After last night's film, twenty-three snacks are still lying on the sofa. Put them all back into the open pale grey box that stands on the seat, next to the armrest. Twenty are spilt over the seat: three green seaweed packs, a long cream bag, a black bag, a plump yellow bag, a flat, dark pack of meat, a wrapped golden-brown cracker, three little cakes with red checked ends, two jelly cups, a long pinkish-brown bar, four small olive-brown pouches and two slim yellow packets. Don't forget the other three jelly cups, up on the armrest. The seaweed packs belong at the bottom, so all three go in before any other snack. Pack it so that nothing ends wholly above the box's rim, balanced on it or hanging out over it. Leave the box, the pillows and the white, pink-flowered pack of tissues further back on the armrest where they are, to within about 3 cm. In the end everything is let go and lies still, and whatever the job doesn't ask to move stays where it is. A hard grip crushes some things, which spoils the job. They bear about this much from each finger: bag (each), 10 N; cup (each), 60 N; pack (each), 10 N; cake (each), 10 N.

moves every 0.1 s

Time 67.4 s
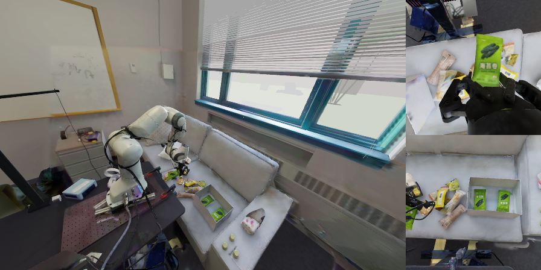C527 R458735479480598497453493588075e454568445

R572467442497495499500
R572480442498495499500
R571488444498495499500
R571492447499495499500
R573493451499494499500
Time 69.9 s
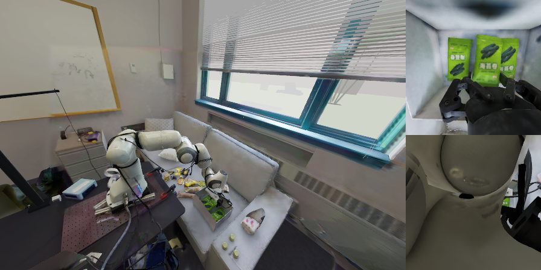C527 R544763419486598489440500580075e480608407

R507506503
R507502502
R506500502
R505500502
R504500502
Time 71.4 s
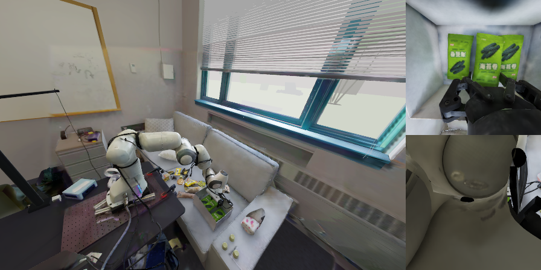C527 R546764419486599490439500579075e480611407

R499500500499500500508
R499492500500500500506
R500483500
R500467499
R499452499
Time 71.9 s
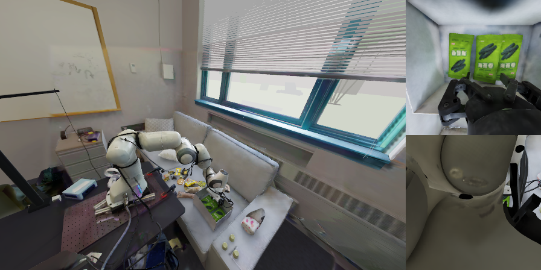C527 R547762420487599489439500579082e480608407

R496432500
R492417500
R485412519
R478413536501500500500
R470424558501500500500
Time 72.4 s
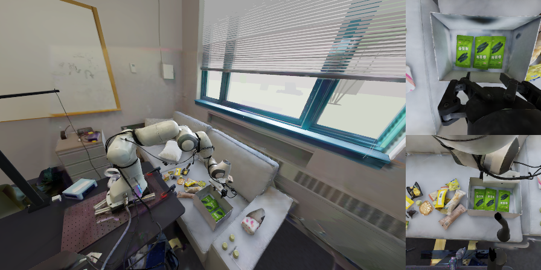C527 R551737426489599490438501578082e480587411

R465436572501501499500
R464448573501502499500
R467456568502502499500
R473464554501503499500
R478469542501503500500
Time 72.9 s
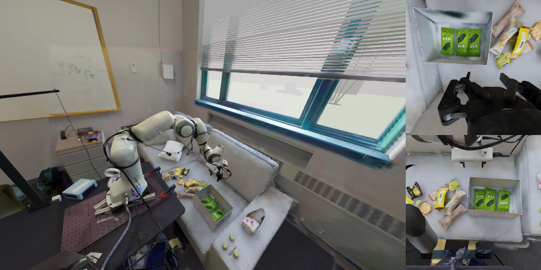C527 R544721454492599492437501578082e474573422

R483475528501503500500
R486480519
R489486508
R490490502
R490492498
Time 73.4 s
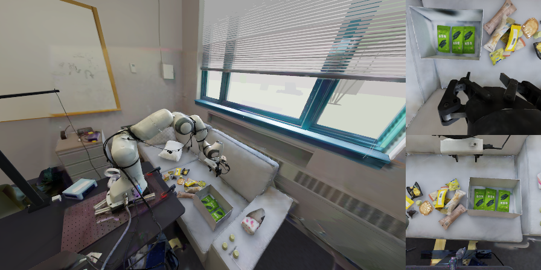C527 R542717461493599493437501578082e471571425

R490493498
R490493498
R492493499
R494493499
R497496499
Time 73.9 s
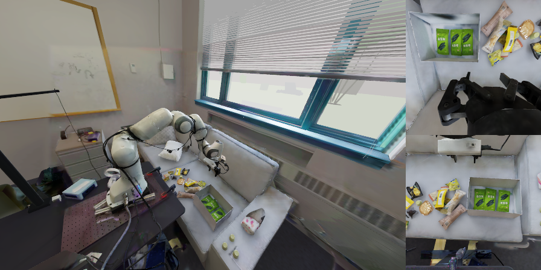C527 R540715461492599493439500579082e471569424

R500498499
R501501499
R502502499
R502503500
R503502501
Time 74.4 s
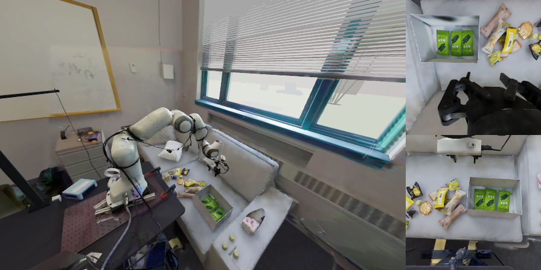C527 R539714461491599493439500580082e471567424

R503502501
R503502501
R503502501
R503502501
R503502501
R503502501
R502502501
R502502501
R502502501
R501502501
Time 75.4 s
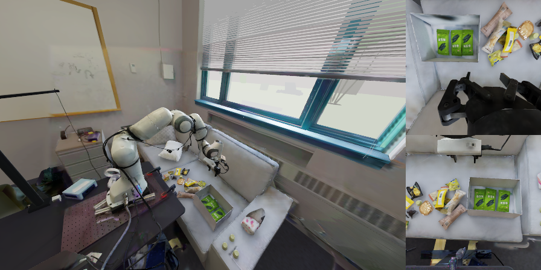C527 R540714461492599493439500579082e471568424

R501502501
hold
hold
hold
hold
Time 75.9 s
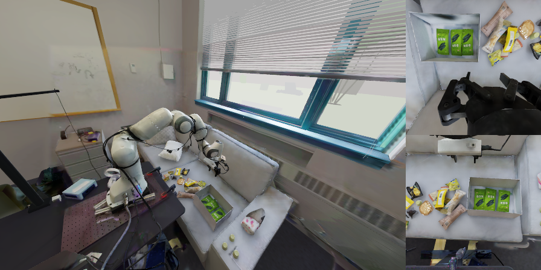C527 R540715461492599493439500579082e471568424

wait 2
R492503503
R485507505499500499500
R469514511498500497500
R455520515497499495500
R439526518494499492500
R429530519492499490500
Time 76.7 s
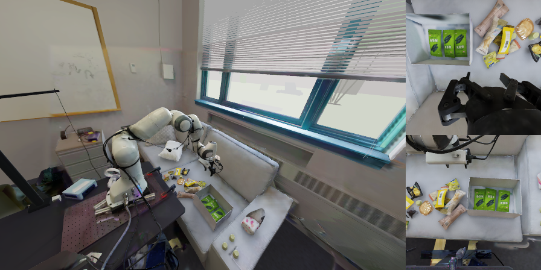C527 R530721467495600492439503579082e468569429

R424531519491498488500
R424530518491498487500
R427530516492499487500
R431529515492499487500
R444533509494499489500
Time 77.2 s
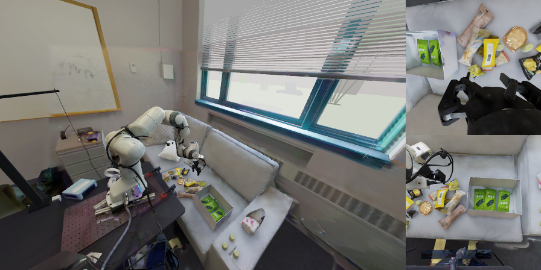C527 R497736479510598482439521576082e447575452

R457537505495500491500
R477539497497500494500
R494539492498501496500
R508532492499501497500
R514525493500502497500
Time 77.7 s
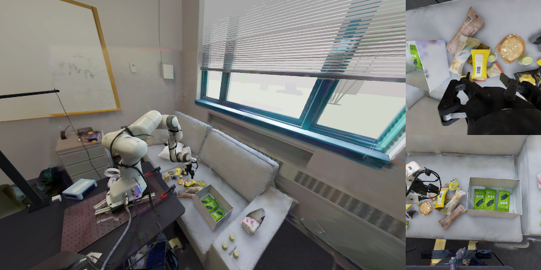C527 R486750479515596478439527575082e436586461

R513514496
R510507499
R508501500
R507498499
R507497498
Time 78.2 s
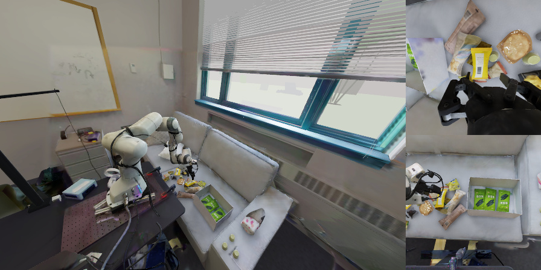C527 R487753479517596478440527575082e437591461

R506498497
R505498497
R503499498
hold
hold
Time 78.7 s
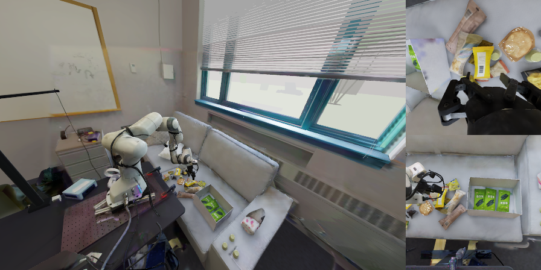C527 R489753479517596478442528577082e437591461

hold
hold
R498501497498499503494
R497503495497500505494
R497505492495502506495
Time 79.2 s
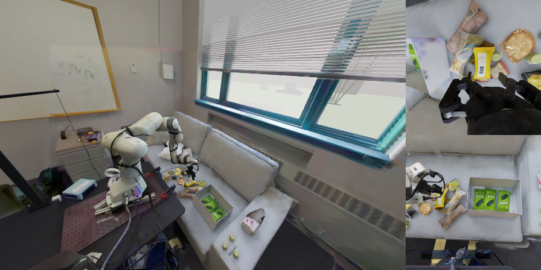C527 R489753478516596477440528575076e437591461

R497505494496503506500
R498507497498502505500
R498509499499502504500
R497510499499502503500
R497512499499502503500
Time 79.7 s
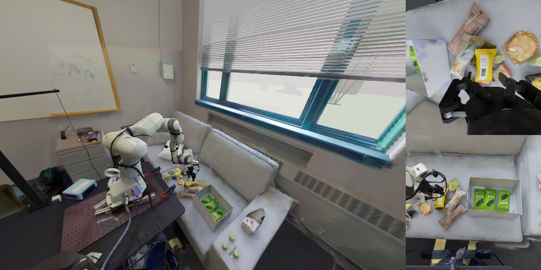C527 R489755476514596475440528575076e439592460

R497511499499501503500
R498511499499501503500
R498511499500502503500
R498511499500502503500
R499512499500502503500
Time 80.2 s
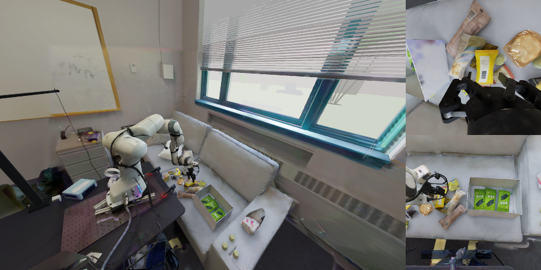C527 R489758475513596474440529575076e439595460

R499511500500501503500
R499511500
R498511500
R498512500
R498510501
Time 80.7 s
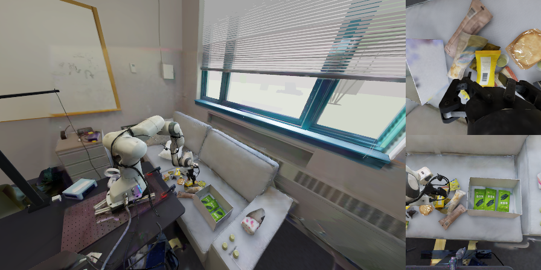C527 R490761474513596474440529575076e440598459

R498510501
R499510500
R499510500
R499511500501502502500
R499510501
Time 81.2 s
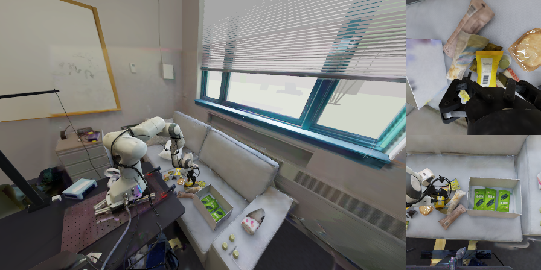C527 R490764473513596474440529574076e440601459

R499509502
R498507502
R498506502
R498504502
R498503503
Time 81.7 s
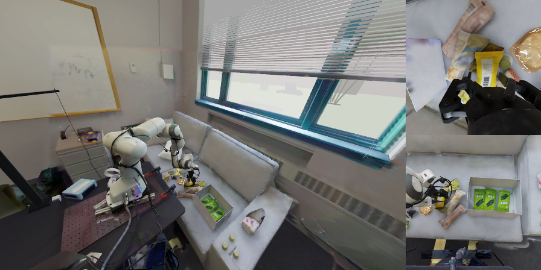C527 R490766473513596474440529575076e440603458

R498502503
R498502503
R499502502
hold
hold
hold
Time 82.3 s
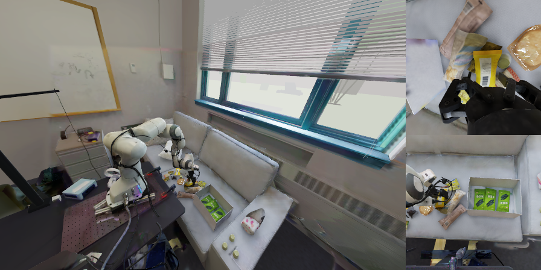C527 R490766474511596475441526576076e442603457

hold
hold
R499499499499499500494
R500499499499499500494
R500499499499500500495
hold
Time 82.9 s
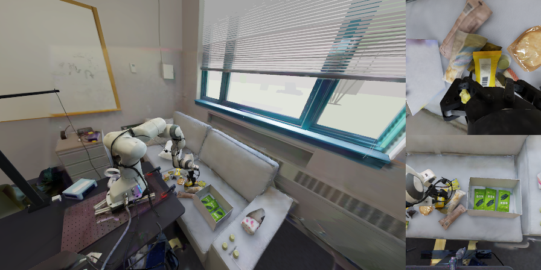C527 R489766474510596475441526576070e442603457

hold
hold
R500499500500500500506
R500499500500500500506
R500499500500500500496
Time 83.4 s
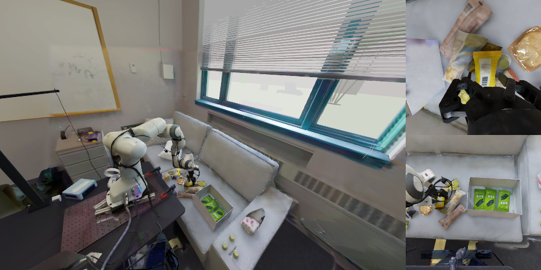C527 R489766474510596474440527576075e442603457

R500499500500500500493
hold
hold
hold
hold
R500499500500500500506
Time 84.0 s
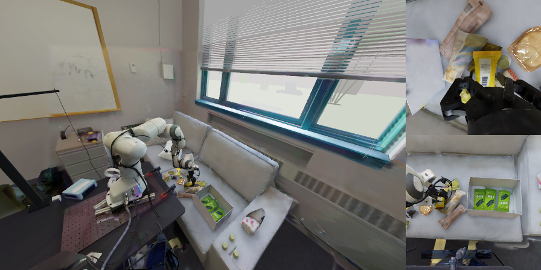C527 R489766474511596474440527575069e442603457

R500499500500500500506
R500499500500500500496
R500499500500501500493
hold
hold
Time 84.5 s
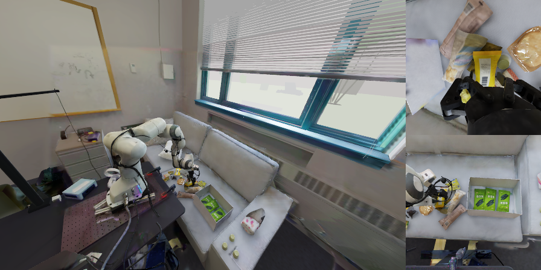C527 R489766474511596474440527575068e442603457

hold
hold
R500499500500501500510
R500500499500500500510
R500500499500500500496
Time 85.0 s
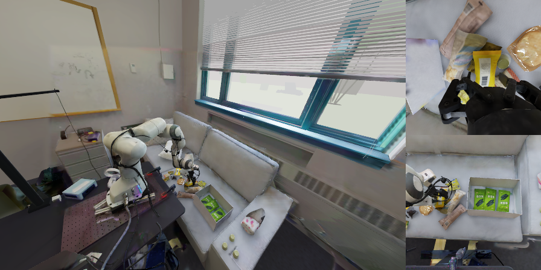C527 R490766474511596474440527576078e442603457

R500500499500500500490
R500500499500500500490
hold
hold
hold
